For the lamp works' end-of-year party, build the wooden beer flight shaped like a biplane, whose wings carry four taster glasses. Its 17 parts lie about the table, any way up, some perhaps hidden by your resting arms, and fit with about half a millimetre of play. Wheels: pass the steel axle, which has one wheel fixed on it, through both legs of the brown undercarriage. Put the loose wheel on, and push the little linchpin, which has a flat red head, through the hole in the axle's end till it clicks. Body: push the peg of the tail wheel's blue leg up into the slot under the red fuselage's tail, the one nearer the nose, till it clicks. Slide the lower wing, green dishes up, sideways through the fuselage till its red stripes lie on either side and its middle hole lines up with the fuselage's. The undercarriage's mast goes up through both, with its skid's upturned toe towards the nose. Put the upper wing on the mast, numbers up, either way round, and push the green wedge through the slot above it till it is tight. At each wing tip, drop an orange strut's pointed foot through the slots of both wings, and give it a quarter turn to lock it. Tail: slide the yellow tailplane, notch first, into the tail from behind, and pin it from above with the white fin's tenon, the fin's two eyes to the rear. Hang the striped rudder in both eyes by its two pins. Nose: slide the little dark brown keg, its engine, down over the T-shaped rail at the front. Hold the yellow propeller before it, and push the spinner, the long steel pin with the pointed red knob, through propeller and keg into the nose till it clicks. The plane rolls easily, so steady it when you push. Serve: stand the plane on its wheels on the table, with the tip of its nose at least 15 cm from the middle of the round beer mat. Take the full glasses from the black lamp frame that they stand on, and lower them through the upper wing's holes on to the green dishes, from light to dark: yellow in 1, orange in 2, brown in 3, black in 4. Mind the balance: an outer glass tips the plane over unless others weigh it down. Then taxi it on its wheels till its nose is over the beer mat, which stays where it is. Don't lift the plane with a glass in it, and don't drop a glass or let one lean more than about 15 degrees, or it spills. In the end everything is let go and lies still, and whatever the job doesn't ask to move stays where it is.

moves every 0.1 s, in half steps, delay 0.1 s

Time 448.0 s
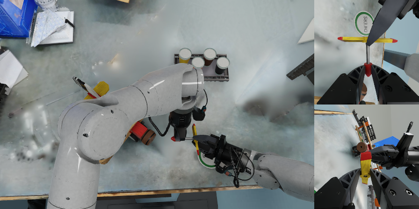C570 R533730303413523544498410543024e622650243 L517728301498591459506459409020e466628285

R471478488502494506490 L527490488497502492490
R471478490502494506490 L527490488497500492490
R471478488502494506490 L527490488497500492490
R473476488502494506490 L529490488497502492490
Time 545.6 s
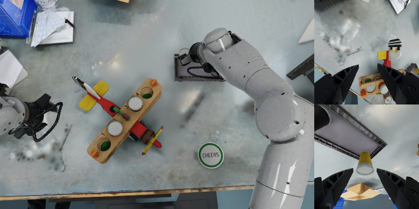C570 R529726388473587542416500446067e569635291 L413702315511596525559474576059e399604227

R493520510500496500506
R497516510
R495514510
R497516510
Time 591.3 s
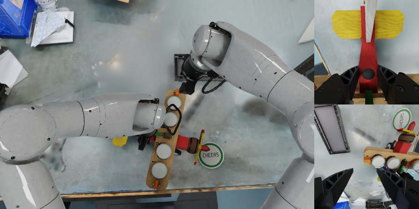C570 R519702346476597505487501401063e578617280 L491736308500600501524499597040e432623283

L511500493
L515500493e520488499
L515502493e524484498
L513500493
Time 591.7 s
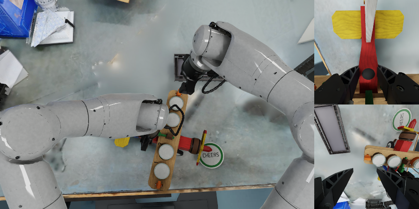C570 R519702346476597505487501401063e578617280 L494736307500600501524499597040e434622283

L510500495
L508502495
L508502495
L511500493e518488497
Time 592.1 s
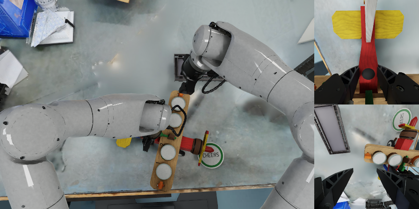C570 R519702346476597505487501401063e578617280 L495736307499600501524499597040e437621283

L511502493e520486497
L508500495
L506500496
L508502495
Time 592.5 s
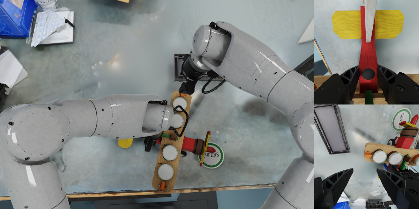C570 R519702346476597505487501401063e578617280 L496736307500600501524499597040e439620283

L508502495
L508502495
L508500495e516490497
L508500495e518488495
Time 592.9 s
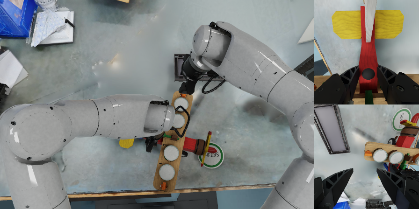C570 R519702346476597505487501401063e578617280 L498736306500600501524499597040e440620283

L504502496
L506502494
L508500495
L506500494
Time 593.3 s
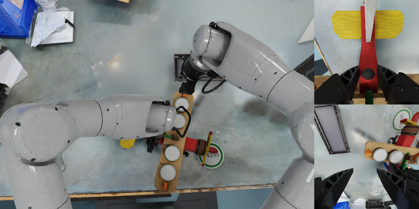C570 R519702346476597505487501401063e578617280 L498736306500600501524499597040e442619282

L504502496
L504502496
L502502494e508494499
L502502496
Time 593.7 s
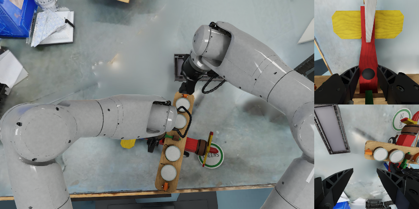C570 R519702346476597505487501401063e578617280 L499736306500600501524499597040e443618282

L502500496
L502500496
L500502496
L500502496
L500500496
L500500496
L500502496
L502502496
L502500496
L500500496498498500514
L500502496498498500513
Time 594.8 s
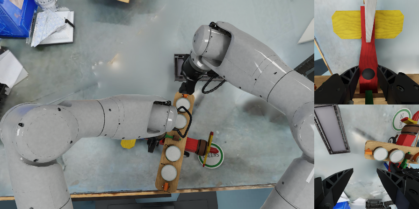C570 R519702346476597505487501401063e578617280 L499736306500600501524499597041e443618282

L500502496498500500511
hold
hold
hold
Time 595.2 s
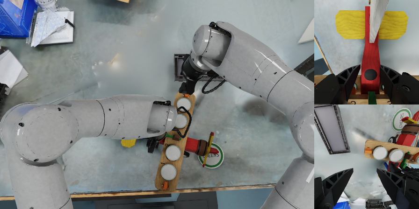C570 R519702346476597505487501401063e578617280 L498737305500600500524500597050e443618282

L502488500
L502476500
L504468502
L502468502
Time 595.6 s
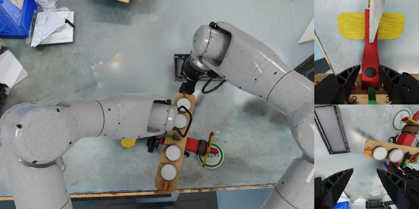C570 R519702346476597505487501401063e578617280 L499733305500600500524500597050e443616281

L500468500
L500468500
L500468500
L500470502
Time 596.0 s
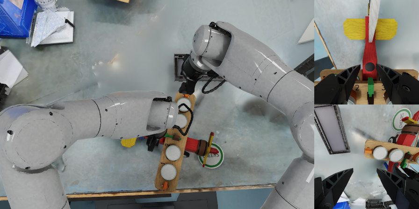C570 R519702346476597505487501401063e578617280 L499728305500600500524500597050e442612278

L500468502e503474480
L502468502e503474480
L500468502502500500510
L500470500502500500510
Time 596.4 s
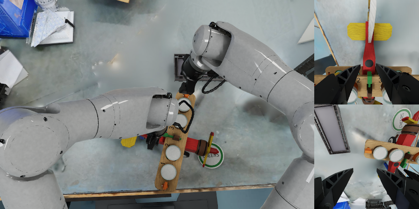C570 R519702346476597505487501401063e578617280 L499722306500600500524500597054e442609275

L502478500500500498506
L502478500
L502472500
L502478502
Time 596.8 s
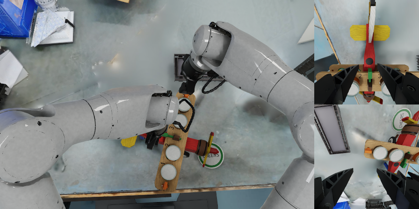C570 R519702346476597505487501401063e578617280 L499717305500600499524501597059e441606274

L502490504
hold
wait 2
L496484502e492494493
L486446505e473484480
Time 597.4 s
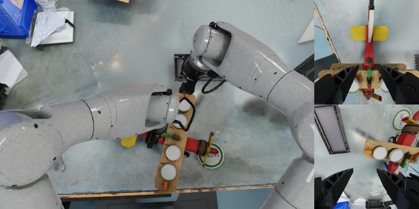C570 R519702346476597505487501401063e578617280 L498715305500600500524500597059e439605271

L471404508e450476462
L459374509e433472449
L454366505e432476443
L456382499e439482448
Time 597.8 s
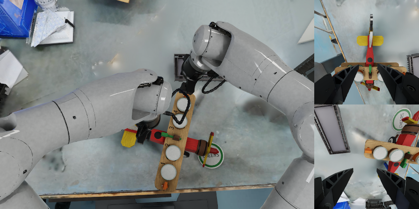C570 R519702346476597505487501401063e578617280 L490693305499600498525502597059e431601265

L470422498e460490463
L488466501e483496485
L498492500
hold
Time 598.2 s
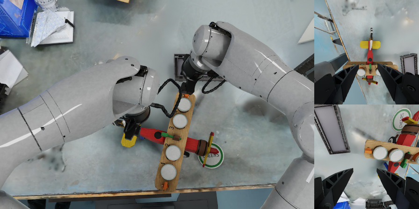C570 R519702346476597505487501401063e578617280 L486684305500600500524500597059e424599259

hold
hold
hold
hold
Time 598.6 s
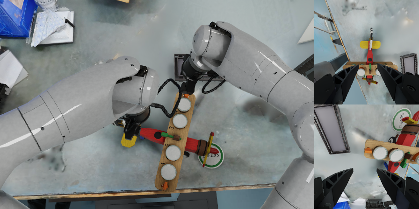C570 R519702346476597505487501401063e578617280 L486684305500600500524500597059e424599259

hold
hold
hold
hold
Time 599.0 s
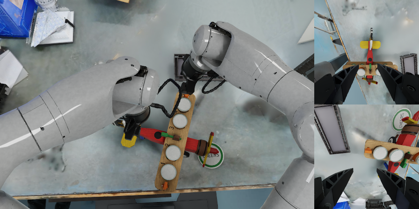C570 R519702346476597505487501401063e578617280 L486684305500600500524500597059e424599259

hold
hold
hold
hold
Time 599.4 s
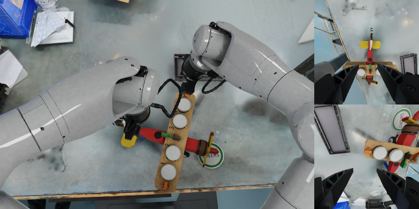C570 R519702346476597505487501401063e578617280 L486684305500600500524500597059e424599259

done
